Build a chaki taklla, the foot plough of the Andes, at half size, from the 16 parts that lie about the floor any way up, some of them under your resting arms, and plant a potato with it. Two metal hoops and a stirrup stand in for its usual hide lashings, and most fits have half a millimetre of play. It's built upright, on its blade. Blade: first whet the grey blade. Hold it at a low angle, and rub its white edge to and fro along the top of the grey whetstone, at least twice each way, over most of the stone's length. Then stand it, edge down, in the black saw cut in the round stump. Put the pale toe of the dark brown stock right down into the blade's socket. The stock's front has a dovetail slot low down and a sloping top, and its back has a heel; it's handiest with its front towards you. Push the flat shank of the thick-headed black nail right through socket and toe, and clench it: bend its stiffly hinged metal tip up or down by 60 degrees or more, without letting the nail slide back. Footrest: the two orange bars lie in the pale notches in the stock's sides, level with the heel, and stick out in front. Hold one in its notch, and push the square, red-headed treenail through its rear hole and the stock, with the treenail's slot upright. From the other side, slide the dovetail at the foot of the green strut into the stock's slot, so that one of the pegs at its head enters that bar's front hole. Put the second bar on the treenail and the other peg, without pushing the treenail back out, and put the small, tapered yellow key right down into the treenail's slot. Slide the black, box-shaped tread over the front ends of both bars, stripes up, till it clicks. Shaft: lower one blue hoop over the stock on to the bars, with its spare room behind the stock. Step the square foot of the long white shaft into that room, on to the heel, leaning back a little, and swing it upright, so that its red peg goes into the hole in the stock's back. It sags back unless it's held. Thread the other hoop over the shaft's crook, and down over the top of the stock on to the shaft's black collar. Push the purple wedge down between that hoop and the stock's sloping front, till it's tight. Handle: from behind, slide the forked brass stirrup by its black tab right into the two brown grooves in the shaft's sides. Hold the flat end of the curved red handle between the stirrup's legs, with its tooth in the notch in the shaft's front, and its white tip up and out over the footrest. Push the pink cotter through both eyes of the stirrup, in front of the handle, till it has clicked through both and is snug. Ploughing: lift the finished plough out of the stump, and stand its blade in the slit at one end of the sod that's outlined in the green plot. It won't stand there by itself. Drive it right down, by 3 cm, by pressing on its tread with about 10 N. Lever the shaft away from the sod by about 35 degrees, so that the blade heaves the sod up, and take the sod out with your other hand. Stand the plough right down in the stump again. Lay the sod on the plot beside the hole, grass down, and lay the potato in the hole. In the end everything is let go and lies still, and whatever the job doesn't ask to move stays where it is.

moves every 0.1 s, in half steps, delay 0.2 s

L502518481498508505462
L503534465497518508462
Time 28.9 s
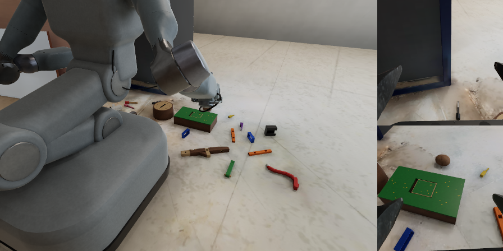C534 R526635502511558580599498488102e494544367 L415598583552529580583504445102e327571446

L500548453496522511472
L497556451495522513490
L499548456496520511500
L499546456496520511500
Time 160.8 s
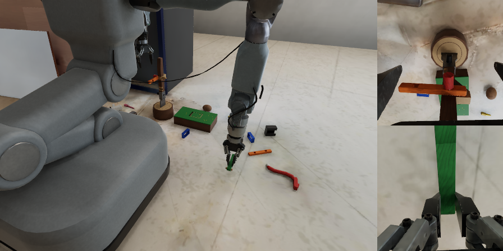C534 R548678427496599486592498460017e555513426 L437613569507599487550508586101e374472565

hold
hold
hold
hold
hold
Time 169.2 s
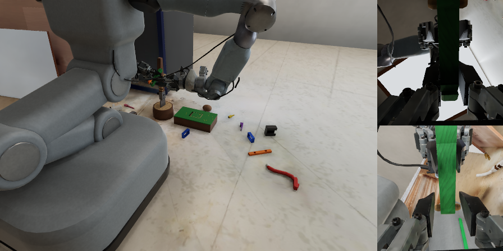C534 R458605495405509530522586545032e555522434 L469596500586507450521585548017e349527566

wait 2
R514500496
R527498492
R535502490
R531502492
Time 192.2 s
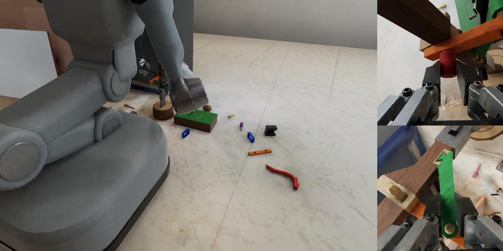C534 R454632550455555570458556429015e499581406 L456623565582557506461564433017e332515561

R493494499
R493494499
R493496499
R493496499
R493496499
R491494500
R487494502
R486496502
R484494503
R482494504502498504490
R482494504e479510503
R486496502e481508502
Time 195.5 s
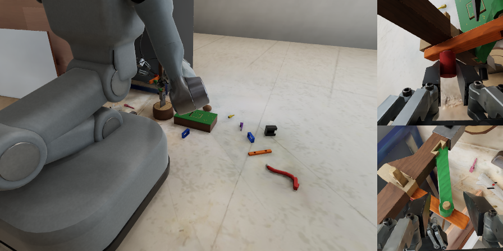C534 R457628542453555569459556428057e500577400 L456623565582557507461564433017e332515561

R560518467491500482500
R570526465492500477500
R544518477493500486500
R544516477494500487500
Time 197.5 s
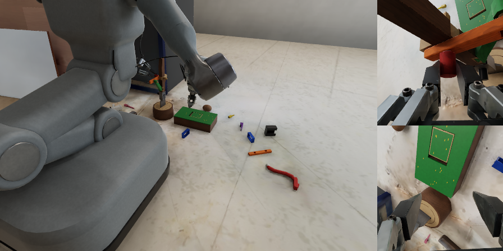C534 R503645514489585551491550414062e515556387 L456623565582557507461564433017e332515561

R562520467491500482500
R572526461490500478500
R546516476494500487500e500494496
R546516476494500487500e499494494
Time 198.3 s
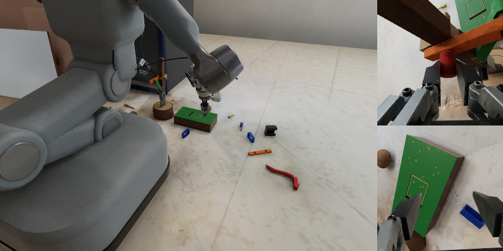C534 R523652502507591542502542409062e519551385 L456623565582557507461564433017e332515561

R557522466491498482500
R569526459490500478500
R543516473494500487500
R543516473494500487500
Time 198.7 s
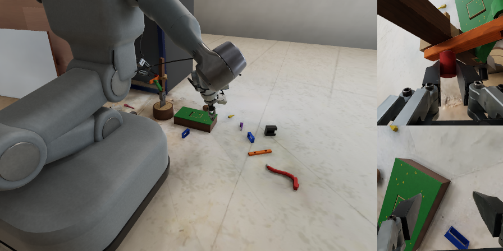C534 R533656497518591537507537407062e520549385 L456623565582557507461564433017e332515561

R558518468491500482500
R567524459491500480500
R544516475494500487500
R545516474493500486500
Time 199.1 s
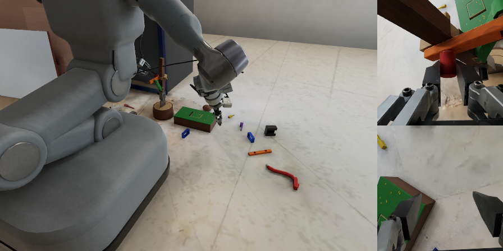C534 R542659491527591533511531406062e521548385 L456623565582557507461564433017e332515561

R558518468491498482500
R570522460491500480500
R546514476494500487500e493508499
R544514477494500487500e491510500
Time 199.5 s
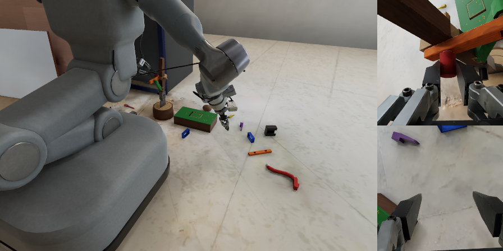C534 R552663485536589528514525404062e522548386 L456623565582557507461564433017e332515561

R559516470493500481500
R570522460490500478500
R541516474494500487500
R542514476494500487500
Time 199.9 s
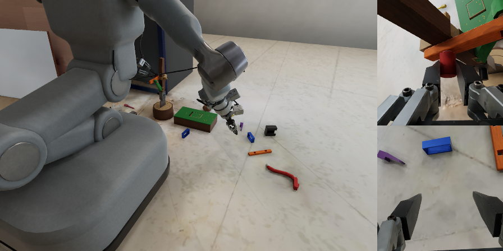C534 R562666479546586524518518403062e521549386 L456623565582557507461564433017e332515561

R557518471493498481500
R565524460491500480500
R541516474494500487500
R539512479495500489500
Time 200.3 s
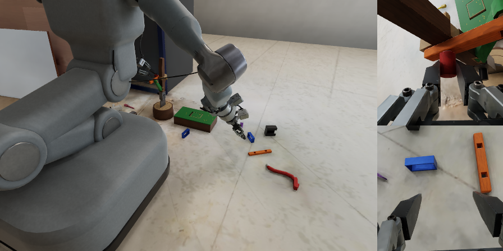C534 R571670473555581520520511403062e521551388 L456623565582557507461564433017e332515561

R543512478494500487500
R544512475494500487500
R533510480495500489500
R529506486498500490500
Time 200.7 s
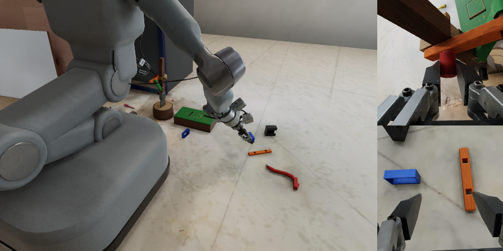C534 R580673468562577517521504402062e521553389 L456623565582557507461564433017e332515561

R524506489498500492500
R522504490497500495500
R518504491498500496500
R519502493499498494500e491508500
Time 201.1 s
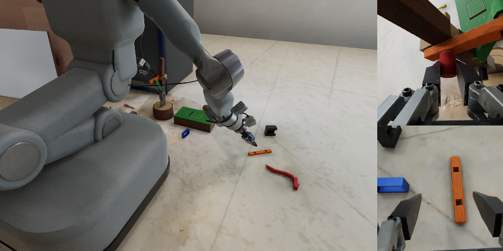C534 R584675465565574515521501402062e520555390 L456623565582557507461564433017e332515561

R516504492497498495500e491510500
R517504490498500496500
R517498494
R513496498
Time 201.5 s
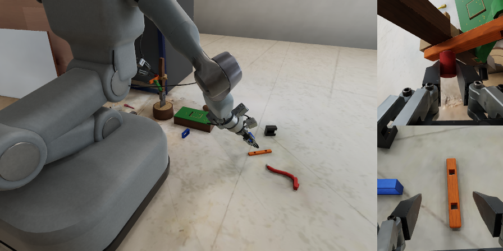C534 R586676464567573515522500402062e519556390 L456623565582557507461564433017e332515561

R510496502
R510496502
R505496502
R504498500
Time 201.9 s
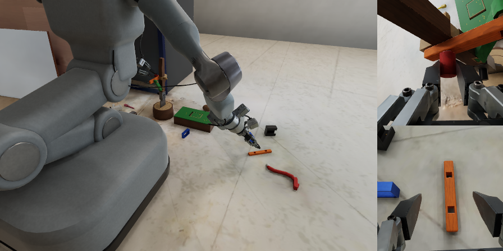C534 R587676464567573514522499402062e519556390 L456623565582557507461564433017e332515561

R504498500
R503498501
R503498501
R504498500
R504496500
R504496500
R504498500
R504498500
R503498501
R503498501
R504498500
R503498501
R503498501
R504498500
R503498501
R503498501
R504498500
R503498501
R503498501
R504498500
R511514499499500498477
R518532500498502496477
R523548498498502496484
R528554498
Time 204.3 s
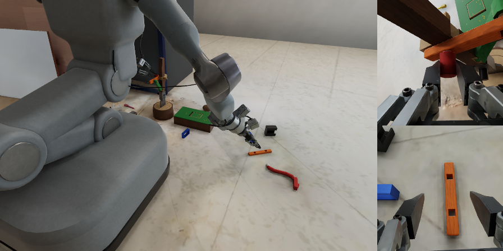C534 R588678464568572514521499402050e518558392 L456623565582557507461564433017e332515561

R531544496
R530532497
R523520498
R517514499
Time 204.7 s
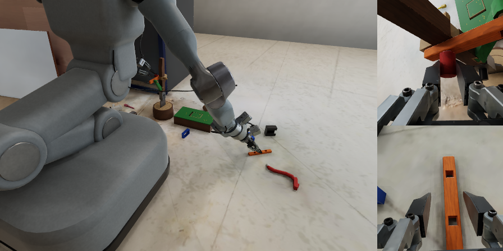C534 R593687465569571514521499402040e516565397 L456623565582557507461564433017e332515561

R509508500499500498460
R503504501499500498460
R500502500500500500473
R501500497500500500484
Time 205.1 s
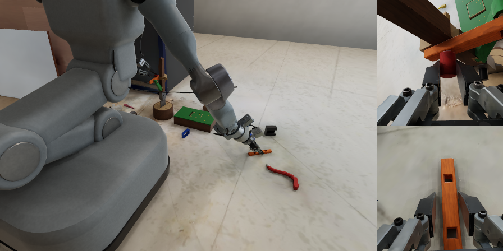C534 R596689465569571513521498402022e516567400 L456623565582557507461564433017e332515561

R501500497500500500484
R502500499500500500484
R502478499
R501456497
R504444500
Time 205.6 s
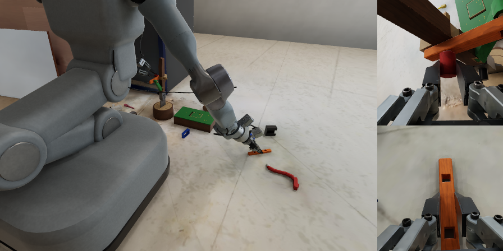C534 R595689465569571513520499402017e516567400 L456623565582557507461564433017e332515561

R503448505
R500472504
R501490502
hold
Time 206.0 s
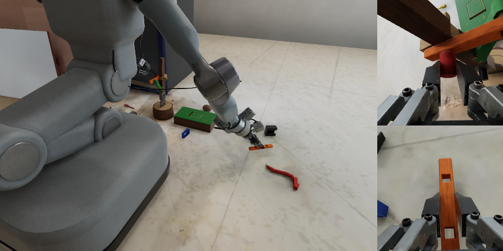C534 R596680464569571513520499402017e519561395 L456623565582557507461564433017e332515561

R504498498
R504496498
R502496499
R503498501
R504498500
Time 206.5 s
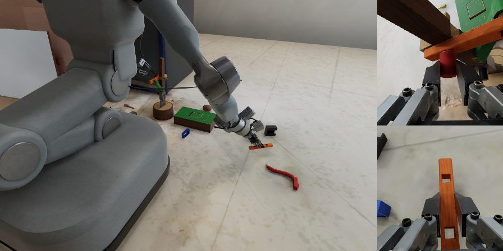C534 R595680465569571513521499402017e519561395 L456623565582557507461564433017e332515561

R504498498
R504498498
R504498500
R504498500
R504498498
R504498498
R504498500
R504498500
R504498498
R504498498
R504498500
R504498500
R504498498
R504498498
R504498500
R504498500
R504498498
R482488513506496504490
R458480529513492509490
R446472541517490512490
R444470542519490511490
R446470541519492511490
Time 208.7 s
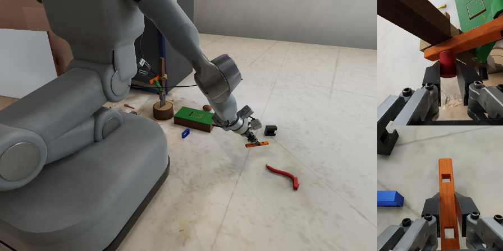C534 R589678468565574520523505403017e519558392 L456623565582557507461564433017e332515561

R445474537518492514490
R446470541518490514490
R446470541517490512490
R444472540519490511490e485488478
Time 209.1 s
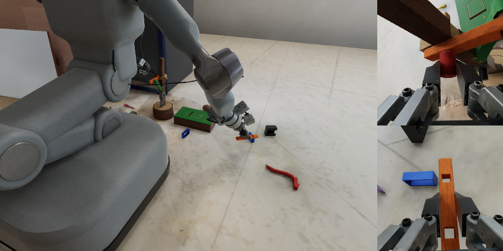C534 R578673476556576533528521406017e519553387 L456623565582557507461564433017e332515561

R442472541519490513490e483490477
R442474536518492514490
R466482523510496506490
R465484523511494508490
